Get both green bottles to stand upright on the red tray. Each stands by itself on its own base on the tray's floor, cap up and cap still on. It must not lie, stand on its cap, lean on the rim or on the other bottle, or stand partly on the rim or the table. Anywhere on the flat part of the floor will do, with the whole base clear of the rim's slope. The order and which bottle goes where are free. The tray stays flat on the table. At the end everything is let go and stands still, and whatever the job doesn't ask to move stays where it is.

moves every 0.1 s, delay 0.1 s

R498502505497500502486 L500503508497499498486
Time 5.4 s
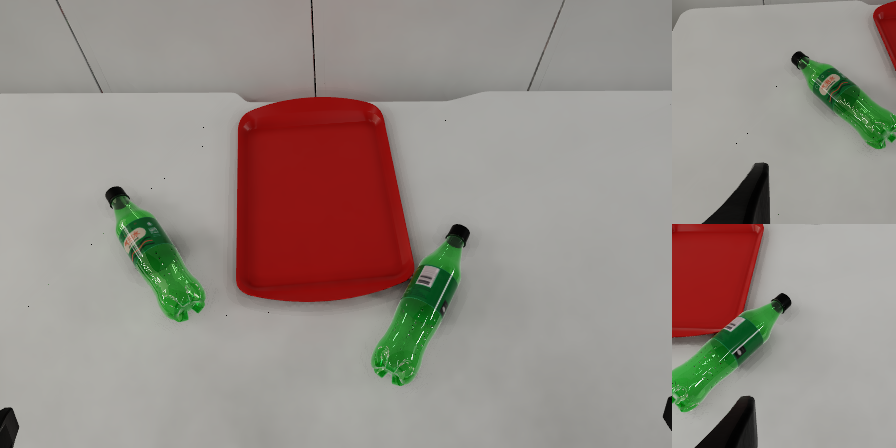C556 R573598276483550585598505517100 L427596270491549587600507506100

R497505510494501505486 L500506517494498496486
R493509519489502508493 L501510530489497493492
R491511525486503510500 L501513538487495491500
R491510523488503509500 L501512534489495492500
R490511523488504509500 L502513535489495491500
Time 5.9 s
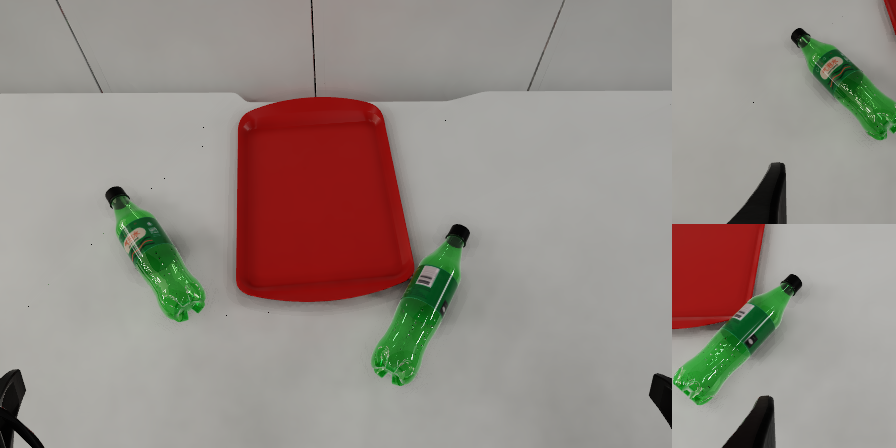C556 R571601281480559578598514515086 L427599278491560580600502510087

R488512525486504509500 L503515537487495490500
R489511523488504508500 L503513534489495491500
R487511523487505508500 L504510536490494492500
R485511525487506508500 L503510539489494493500
R485509523488505507500 L502509536490494494500
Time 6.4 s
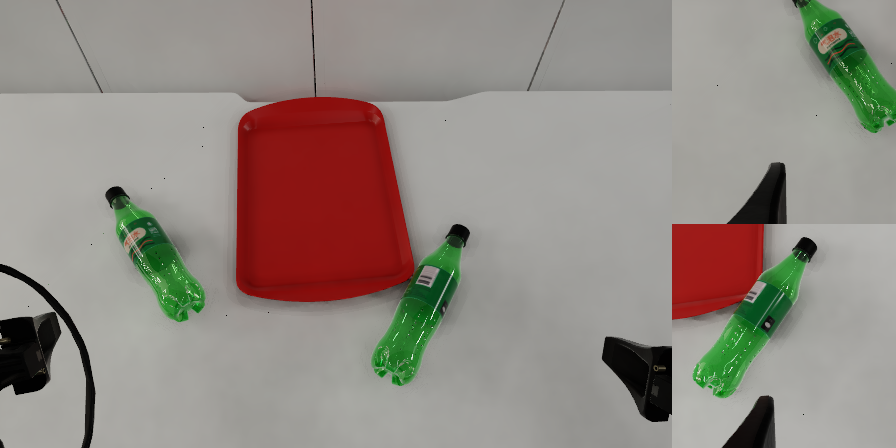C556 R566608289477572565596525506086 L427606291494575566598492518087

R485510524488506505500 L502510537490494494500
R483511525487507504500 L503512538489493493500
R483510523488507504500 L504511535490493493500
R482512524488507503500 L505513536489493493500
R480514524487507503500 L506515538488492493500
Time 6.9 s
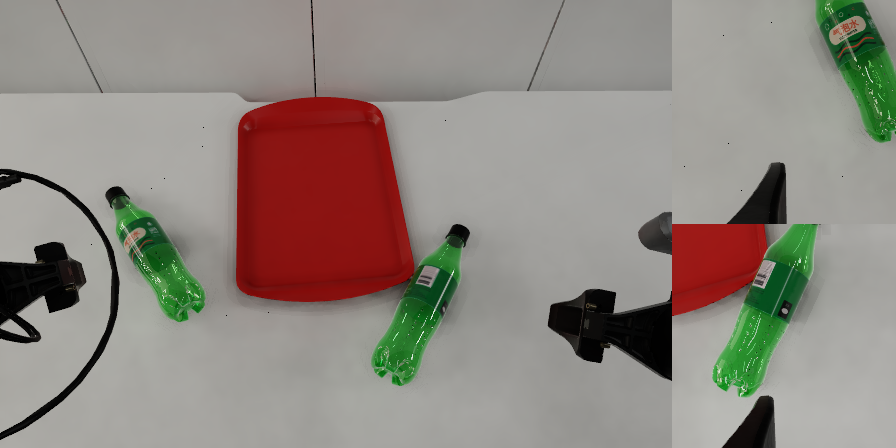C556 R559614297477583550595531492086 L426613305495586551596490527087

R481513522488507502500 L506514535489493494500
R479514522488508501500 L507515535488492494500
R476516522487508501500 L508518534486492494500
R478515520488508500500 L508518531487493495500
R477518519488508499500 L508520531486493495500
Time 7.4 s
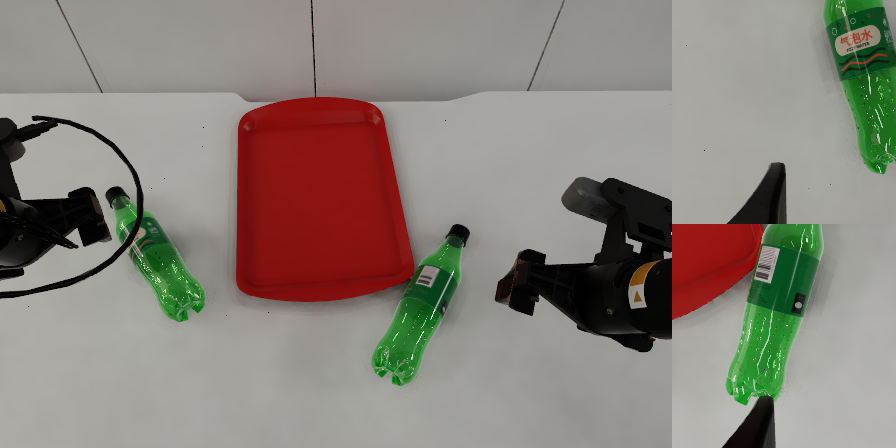C556 R550621304481592534593528477086 L426620319496594535591489539087

R475519518487509498500 L509521532486492495500
R477519515487508497500 L509520531486492495500
R477521513487509495500 L509522530486492496500
R476523512487509494500 L510523530486492496500
R477523511487509494500 L510523529487493497500
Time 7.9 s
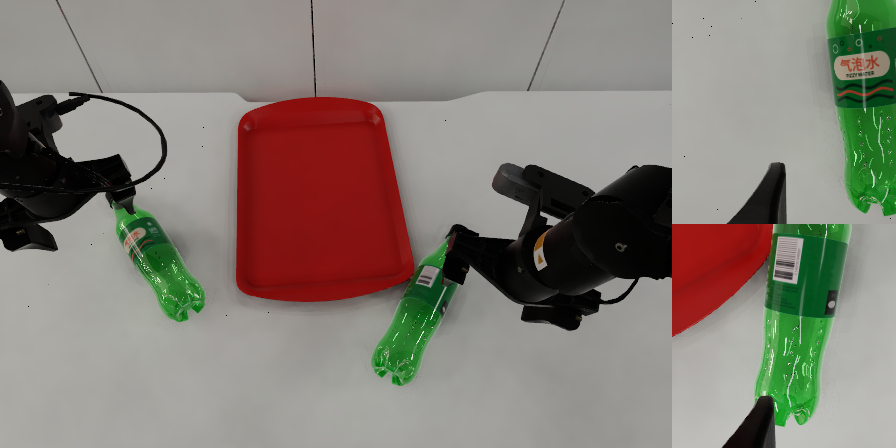C556 R539629310487597520591520463086 L427629333499599517587493550087

R485516507491506495500 L509516519490495497500
R488514505493505495500 L508514514492496498500
R489514504494505495500 L508513512493496498500
R490514504494505495500 L508513512493496498500
R492513503495504495500 L508512510494497498500
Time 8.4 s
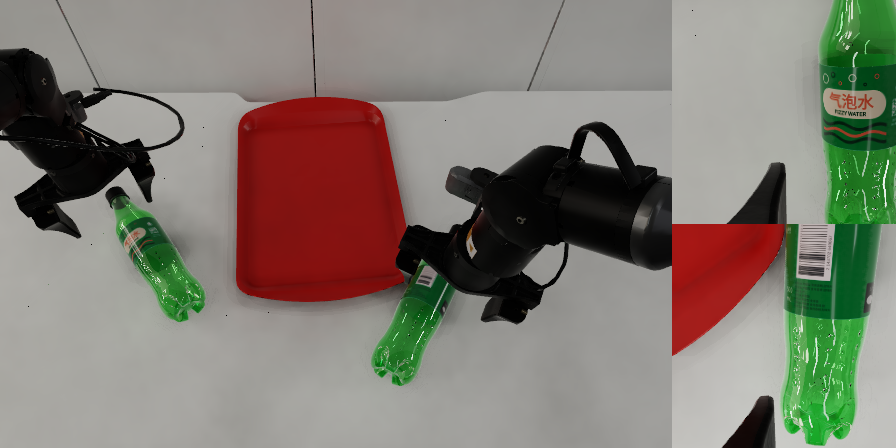C556 R531636313494599510588510454086 L427637341500600505583497556087

R494511502496503496500 L508509507495497498500
R495509502496502496500 L508507506496498499500
R496508501497502497500 L507506505496498499500
R496507501497502497500 L507506505496498499500
R496507501497502497500 L506506504496498499500
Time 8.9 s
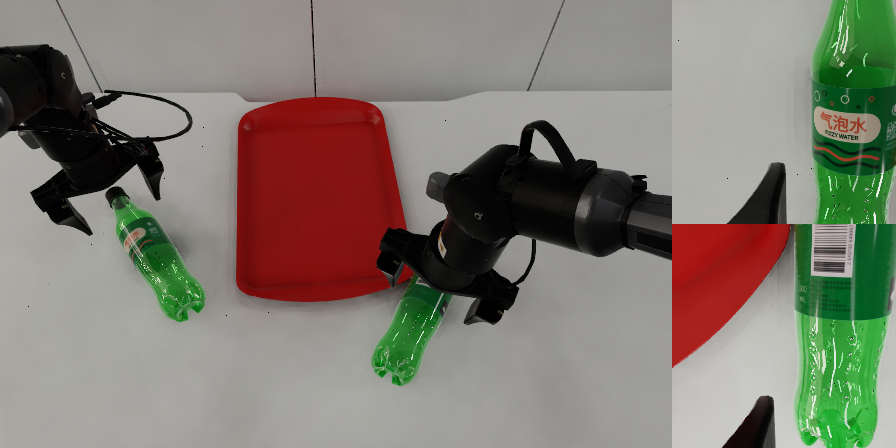C556 R528640314498600506587505451086 L428641345501600500581499558087

R497506502497502497500 L506505504497498499500
R499505501498502497500 L506503502497499499500
R501503500498501498500 L506501501
R502502499 L506499499
R502501499 L506499499
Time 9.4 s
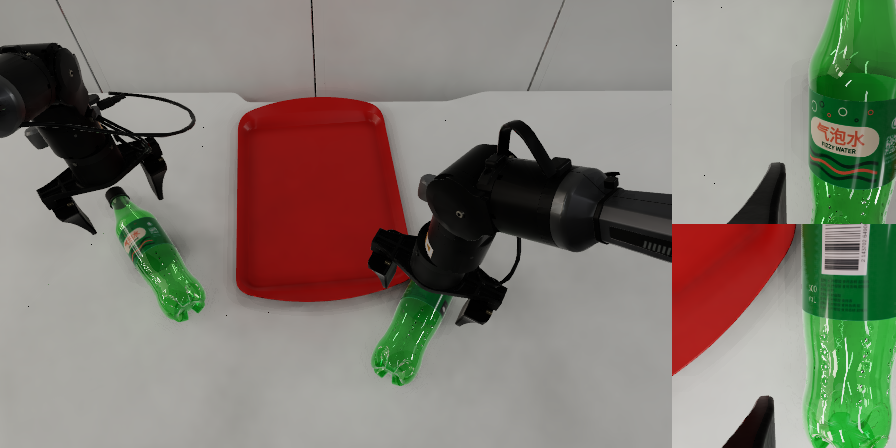C556 R526641314499600504586502449086 L428643346501600497580501559087

R502501499 L506499499
R502501499 L506499499
R502501500 L505499499
L504499499
L502500500
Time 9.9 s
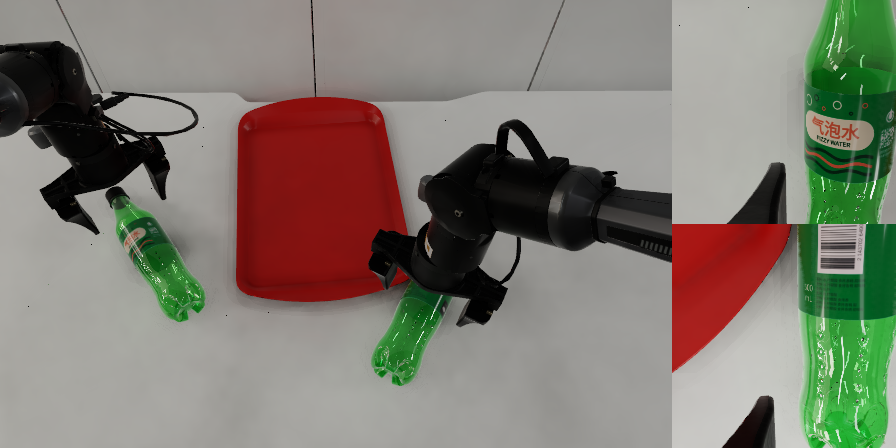C556 R527642314500600503586501449086 L429643346502600496580501560087

hold
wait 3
R500514503 L501514497498500498500
R499528505 L501528493495500496500
R499537506 L502539491494500495500
R500538506501499500500 L502540490494501496500
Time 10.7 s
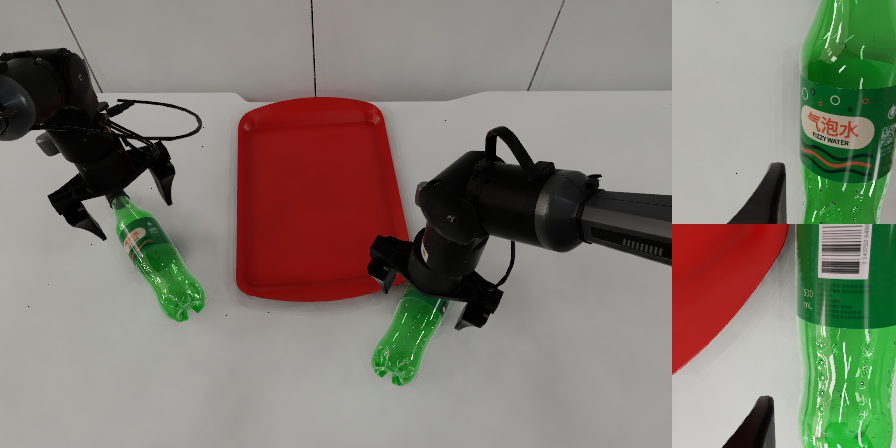C556 R527646315502600501586499449086 L431647345504600493580501560087

R500533505 L500535492495501496500
R499525504 L499527495496501497500
R499520502 L498522496497500498500
R500517501 L498518496
R501515501 L498515498499500499500
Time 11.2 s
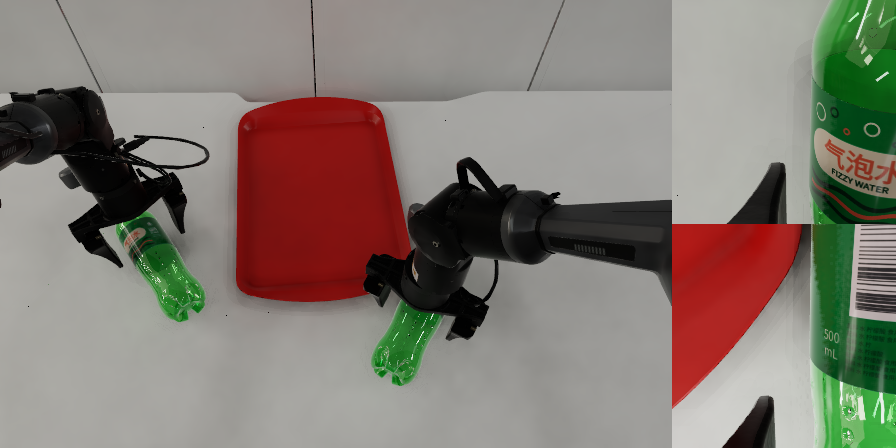C556 R526658316502600502586499450086 L432659342509599486580501560087

R501513501 L498514498
R501511501 L498513497498500498500
R500510500 L498511497
R501510500 L497511497
R501510500 L497510499
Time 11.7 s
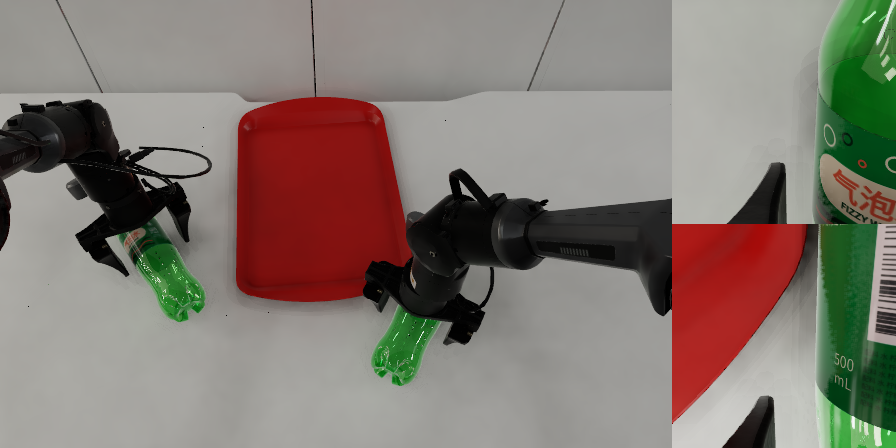C556 R526662316502600502587499450086 L433663341511598484580501560087

R501507500501500501467 L497508499500501499468
R501505500501500501467 L497506498499501499468
R501503500501500501481 L497504498499500500481
R501502500500500501495 L496503499500500500495
R501502500500501501495 L496503499500500500495
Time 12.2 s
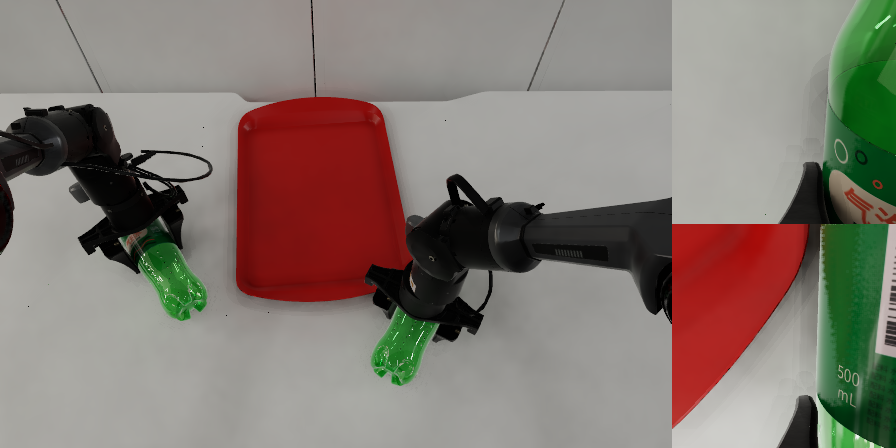C556 R526664316502600502587499450059 L433665341512598484580500560060

R501502500500500501495 L496503499500500500495
R501502500500501501505 L497503499500500500505
R500502499 L497502499
R500502499 L498502498
R500502499 L498502498
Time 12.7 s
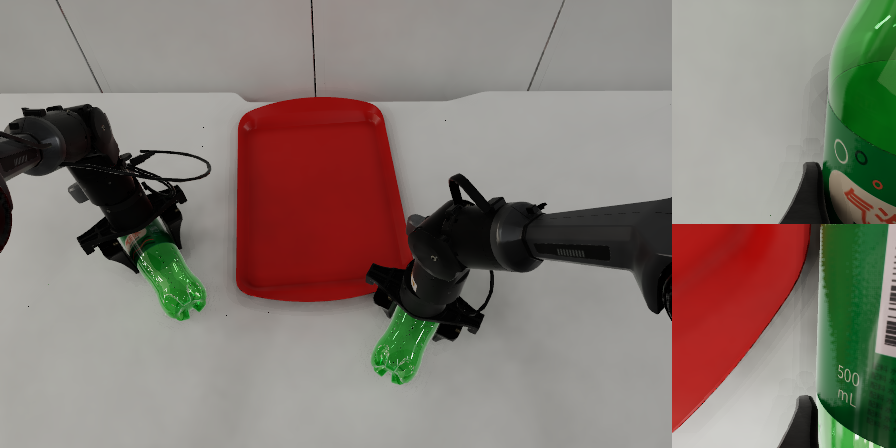C556 R527664316501600503587500450059 L433665341512598484580500560060

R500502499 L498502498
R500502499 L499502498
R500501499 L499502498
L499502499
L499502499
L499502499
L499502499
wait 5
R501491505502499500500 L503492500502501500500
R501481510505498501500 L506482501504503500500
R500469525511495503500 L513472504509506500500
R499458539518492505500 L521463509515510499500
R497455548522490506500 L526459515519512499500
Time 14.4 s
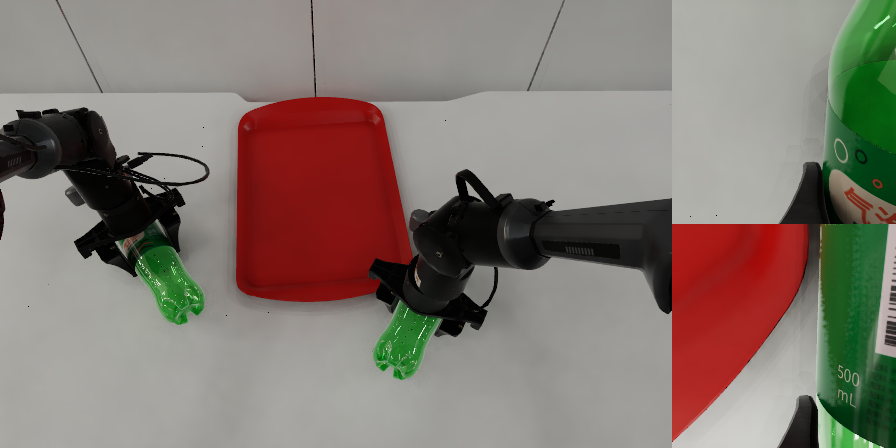C556 R527661319500600506587503451059 L433663340512598486581499559060

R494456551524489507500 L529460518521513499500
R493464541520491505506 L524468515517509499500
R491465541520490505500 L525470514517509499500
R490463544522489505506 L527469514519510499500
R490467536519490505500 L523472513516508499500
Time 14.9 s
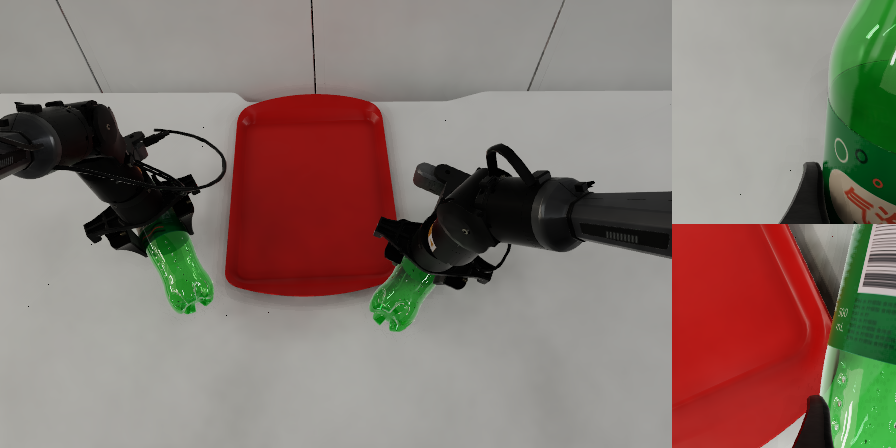C556 R527652333491596527591519462051 L440655343510599504588489546060

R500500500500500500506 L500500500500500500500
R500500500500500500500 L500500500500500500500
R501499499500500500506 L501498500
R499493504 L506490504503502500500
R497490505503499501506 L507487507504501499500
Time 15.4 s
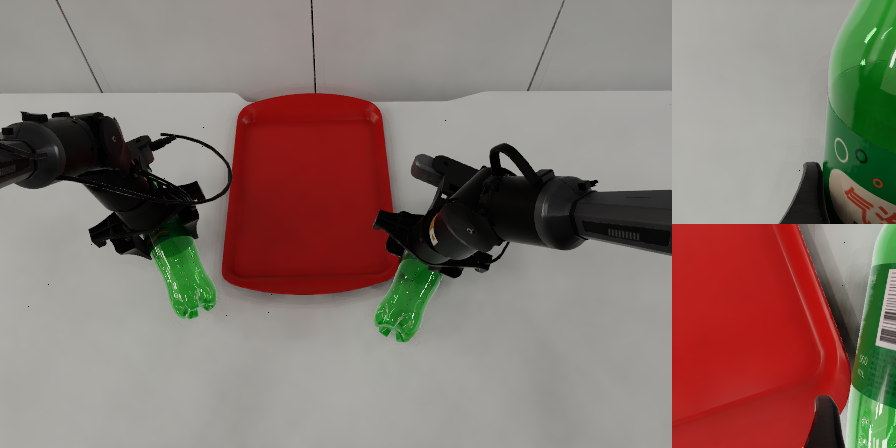C556 R526652336489594531592522466045 L441657342509599507589489544060

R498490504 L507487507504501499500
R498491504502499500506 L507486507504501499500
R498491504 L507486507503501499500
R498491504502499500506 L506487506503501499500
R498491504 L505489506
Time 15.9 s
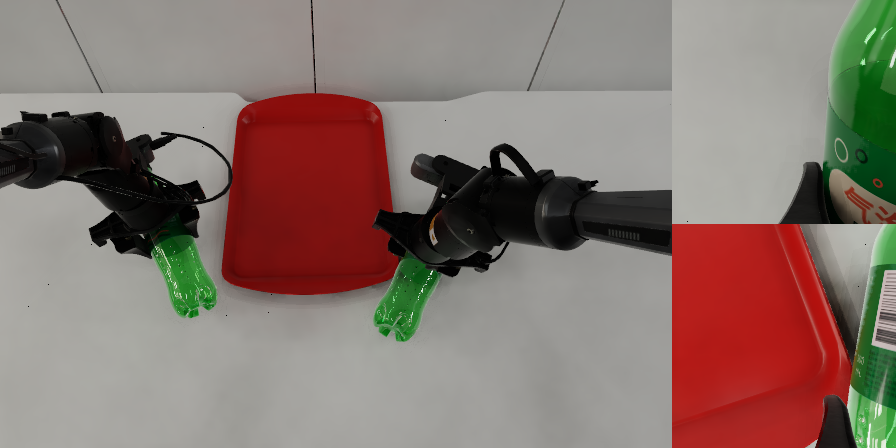C556 R526652336488594532591523467039 L441656343509599508589488543060

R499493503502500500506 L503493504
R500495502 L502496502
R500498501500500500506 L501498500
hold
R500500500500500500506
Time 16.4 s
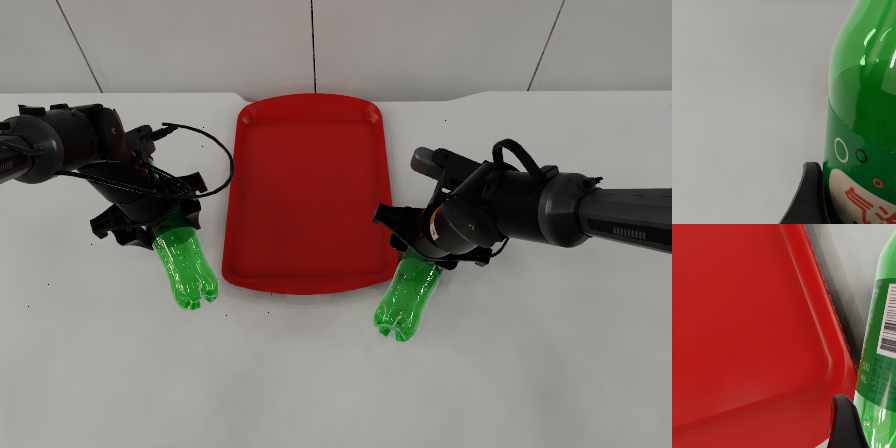C556 R526650338488594533592523468033 L442654344510599510590487542060

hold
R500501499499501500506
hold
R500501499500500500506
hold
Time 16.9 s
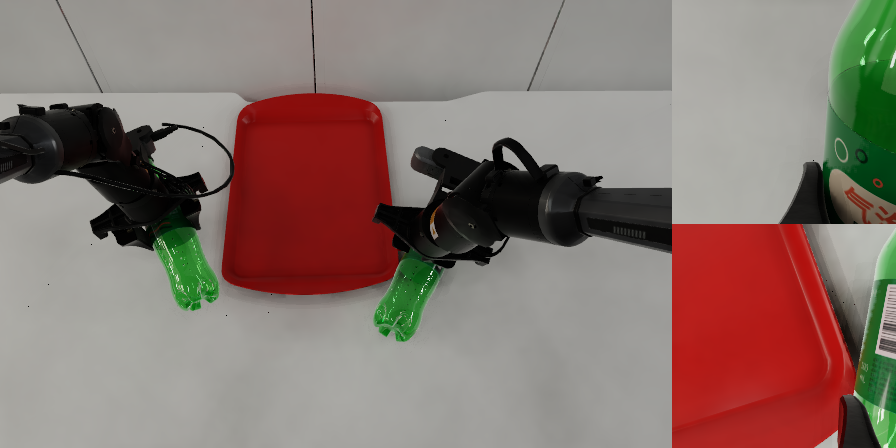C556 R526650338488594533592523467028 L442654344510599509590487543060

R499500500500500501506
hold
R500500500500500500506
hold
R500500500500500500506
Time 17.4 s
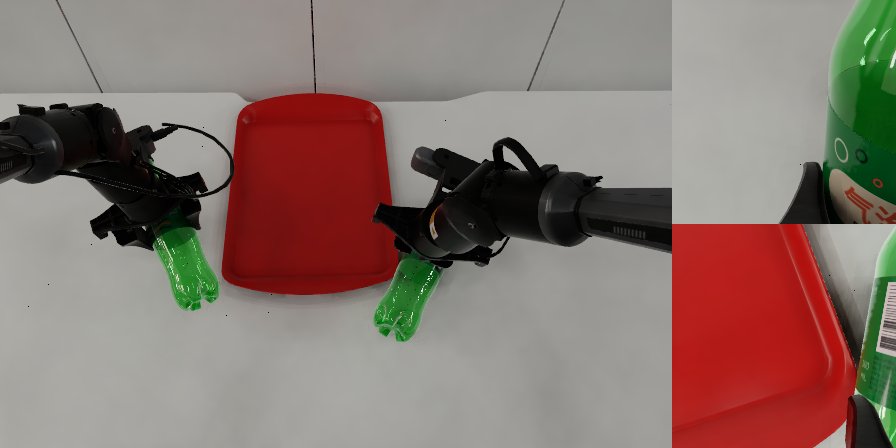C556 R526650338488594533591523467022 L442654344510599509590487543060

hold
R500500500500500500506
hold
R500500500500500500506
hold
